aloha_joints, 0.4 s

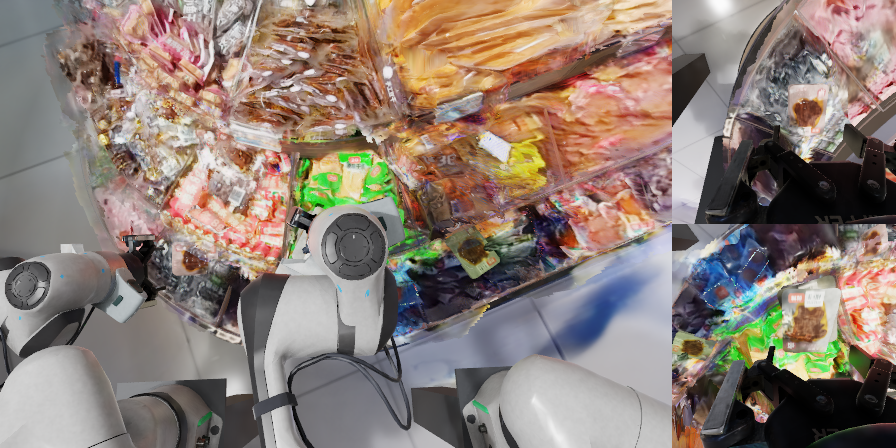R joints -27 -78 88 -153 87 118 26, 309 10 1014, 31 8 -95, 43 88 21, 88. L joints -67 -63 133 -156 120 152 48, 302 366 814, 25 -23 -94, 97 0 26, 78. Camera 78 9 1852, 28 -1 -96, -4 -100 0
[-1.172, -1.099, 2.321, -2.721, 2.088, 2.648, 0.838, 0.89, -0.472, -1.361, 1.533, -2.670, 1.517, 2.065, 0.461, 1.00]

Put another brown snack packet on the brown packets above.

[-1.172, -1.099, 2.321, -2.721, 2.088, 2.648, 0.838, 0.89, -0.510, -1.361, 1.622, -2.638, 1.580, 2.099, 0.468, 1.00]
